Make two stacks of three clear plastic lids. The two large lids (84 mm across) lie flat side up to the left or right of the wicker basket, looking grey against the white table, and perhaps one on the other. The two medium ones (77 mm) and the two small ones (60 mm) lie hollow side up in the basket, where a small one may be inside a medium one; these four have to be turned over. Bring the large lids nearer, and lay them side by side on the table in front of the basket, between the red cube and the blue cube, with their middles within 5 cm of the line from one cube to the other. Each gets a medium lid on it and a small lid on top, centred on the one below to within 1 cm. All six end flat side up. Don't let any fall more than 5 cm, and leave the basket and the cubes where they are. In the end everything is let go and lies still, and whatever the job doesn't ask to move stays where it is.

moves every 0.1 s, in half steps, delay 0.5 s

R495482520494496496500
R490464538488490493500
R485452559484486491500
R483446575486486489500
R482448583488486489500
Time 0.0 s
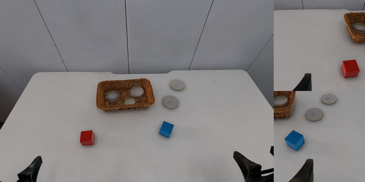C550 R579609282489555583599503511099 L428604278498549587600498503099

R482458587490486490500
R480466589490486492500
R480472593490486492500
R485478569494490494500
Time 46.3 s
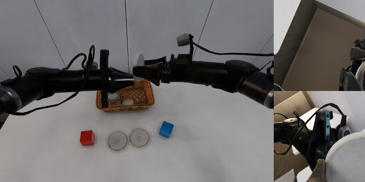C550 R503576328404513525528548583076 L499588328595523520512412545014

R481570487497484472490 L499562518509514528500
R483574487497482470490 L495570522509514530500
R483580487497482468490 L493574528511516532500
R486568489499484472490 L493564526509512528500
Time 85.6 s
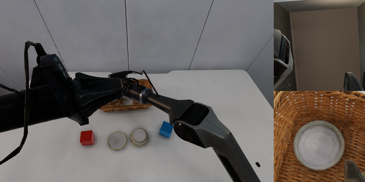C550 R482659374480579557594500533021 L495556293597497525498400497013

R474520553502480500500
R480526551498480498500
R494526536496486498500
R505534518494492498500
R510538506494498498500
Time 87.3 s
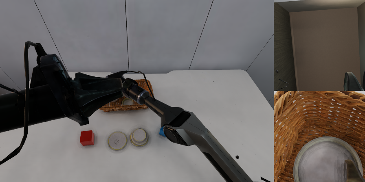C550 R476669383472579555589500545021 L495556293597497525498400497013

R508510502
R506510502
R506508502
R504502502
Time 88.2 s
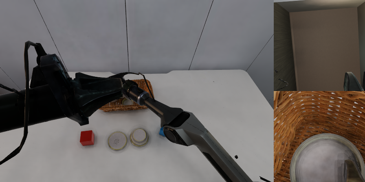C550 R477671383472579555589501545021 L495556293597497525498400497013

R500500500500500500480
R500500500500500500492
hold
hold
hold
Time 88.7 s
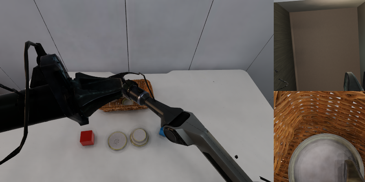C550 R477671383472579555589501545008 L495556293597497525498400497013

R500480500502500502499 L500502506504500502540
R500462500504500502499 L500506510510498504540
R500434498508500504499 L499508516516496507540
R500408500512500507499 L499512524518494509540
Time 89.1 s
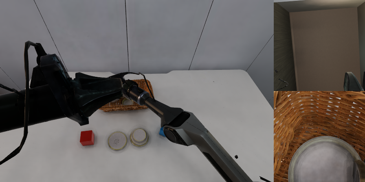C550 R477671383472579555589501545002 L495556293597497525498400497013

R496408502512500507499 L501514524514496509538
R496406490503500514499 L499516528514494511521
R501410472493500522499 L499516530518494511507
R503424466487500523499 L499516528516494511500
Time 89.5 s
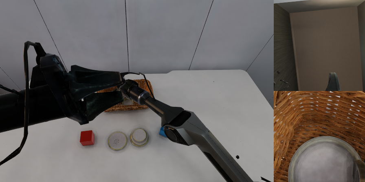C550 R478669382472579554590501544002 L495556293597497525499400492060

R508424462483504531499 L499516532519494513500
R514426457477504533499 L498518536521494515500
R518426451472506537499 L498520540527494515500
R518424447472506539499 L498516540529494515500
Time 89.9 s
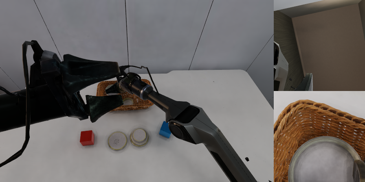C550 R479656382469577556590505543002 L494557295596498527504402482097

R518426447472506541499 L496516540529494517500
R518430447472506541499 L496516540527494517500
R516432447472506539499 L494518538527494517500
R516432447470506539499 L494520538529494517500
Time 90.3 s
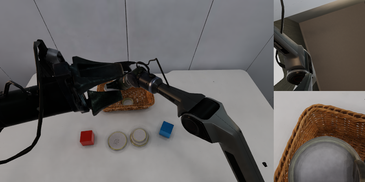C550 R481645374458578547589525538002 L494561300595502530511405472098

R516432445470504539499 L494518538529496517500
R519432441468504539499 L494520540527496519500
R519434439468502537499 L494520540527496519500
R517436439468502537499 L494520538527496519500
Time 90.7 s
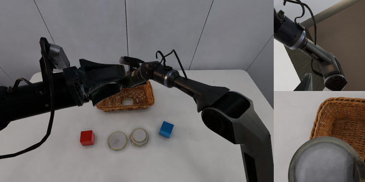C550 R484635366444574537583549527002 L493564305594506534520412458098

R517436437468502539499 L494520538527496519500
R517434435468502539499 L492520538527496519500
R517434435468502539499 L492520538527498519500
R517432437468500539499 L490520536527498519500
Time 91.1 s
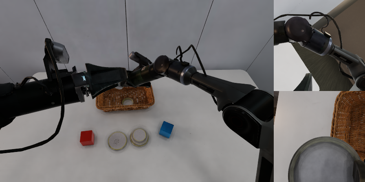C550 R487625358431566528571569513002 L492567311593509536529422445098

R517430437468500539499 L493518534525498519500
R517430435468500541499 L493518532523498517500
R517430435468502541499 L493516530519498515500
R517430437468502541499 L493514526517498513500
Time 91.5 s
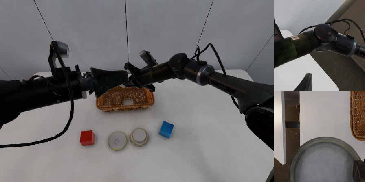C550 R490615349420556521556583496002 L491570315591513539537434435098

R517430439470500539499 L495510522514500511500
R514436445474500535499 L495508520510500510500
R512446454479500529499 L497506516508500508500
R510454460481500525499 L497504512
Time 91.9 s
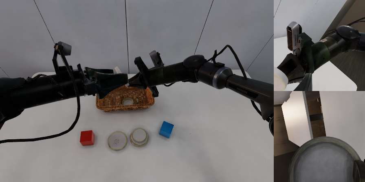C550 R493605340410541516538590479002 L490573319590516542543447427098

R508460464485498523499 L498504510
R507464468487498519499 L500502510
R505468472489498518499 L500502510
R503474478493498514499 L500502508
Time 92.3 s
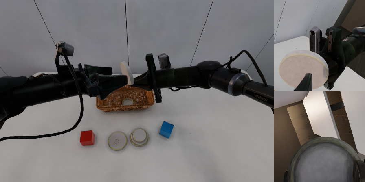C550 R496596333405527514521591465002 L489575322589518543546454424098

R503476478493498512499 L500500506
R503476478493496512499
R505474476491496514499
R505472476491496514499
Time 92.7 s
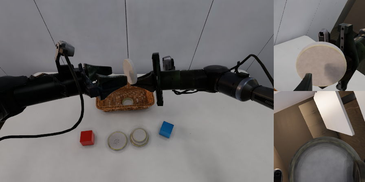C550 R497592329403520514512589457002 L489575322588518543546456423098

R503478480493498512499
R501482484498498508499
R499484488500496506499
R499486488500496506499
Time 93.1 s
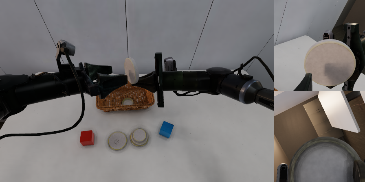C550 R498590328402517514509588454002 L489575323588518543546456423098

R498486490500496506499
R499486488500496506499
R498488490
R500492492
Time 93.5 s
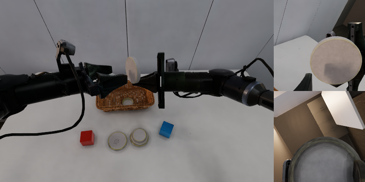C550 R499589327402515514506587452002 L489575323588518543547456423098

R500498496
hold
hold
hold
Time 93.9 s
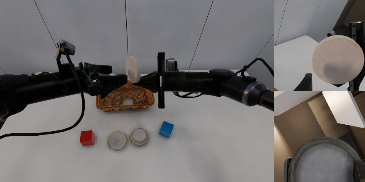C550 R498588326402513513505587452002 L489575323588518543547456423098

hold
L513508513
L525514523
L531516527
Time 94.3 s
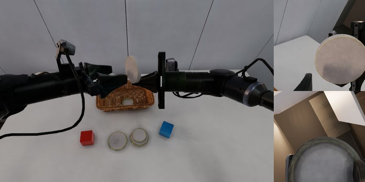C550 R498587325402512512504587452002 L489575323588518543547456423098

L529510519
L527502513
L526498509
L524498507
L518498503
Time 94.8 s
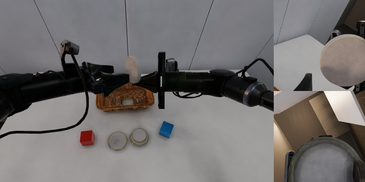C550 R498587325402512512505588452002 L491577326588520544548455424098

L518498503
L518498503
L520498505
L518498505
